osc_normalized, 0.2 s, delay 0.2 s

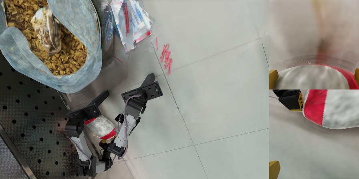R -242 127 116, -30 76 -58, 93 37 1, 94. L -353 320 40, 36 -2 -93, -1 100 -2, 94. Camera 256 -500 1303, -22 33 -92, -40 -89 -23

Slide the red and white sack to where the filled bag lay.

[0.000, 0.000, 0.000, 0.000, 0.000, 0.000, -1.00, 0.137, -0.011, -0.004, 0.000, -0.059, -0.003, -1.00]
